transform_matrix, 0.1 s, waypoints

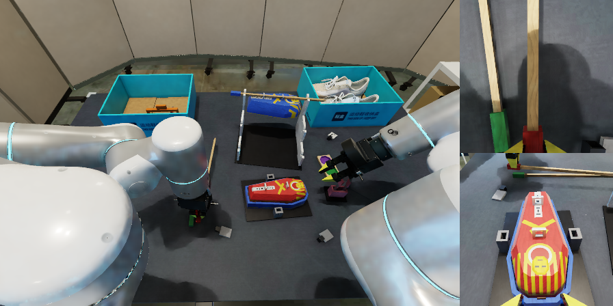R 503 -287 138, -4 69 -72, 100 6 -1, 29. L 405 129 60, -2 0 -100, -13 -99 0, 14. Camera 141 35 736, 61 -2 -79, -3 -100 0
right matrix: -0.036 0.998 -0.043 0.503 0.720 0.056 0.692 -0.287 0.693 -0.006 -0.721 0.138; gripper: 0.029
left matrix: 0.991 -0.130 -0.015 0.405 -0.130 -0.992 -0.002 0.129 -0.015 0.004 -1.000 0.060; gripper: 0.014

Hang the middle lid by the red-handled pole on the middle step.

right matrix: -0.035 0.998 -0.043 0.504 0.720 0.055 0.692 -0.287 0.693 -0.007 -0.720 0.138; gripper: 0.030
left matrix: 0.933 -0.360 -0.001 0.418 -0.360 -0.933 0.000 0.172 -0.001 0.000 -1.000 0.109; gripper: 0.000
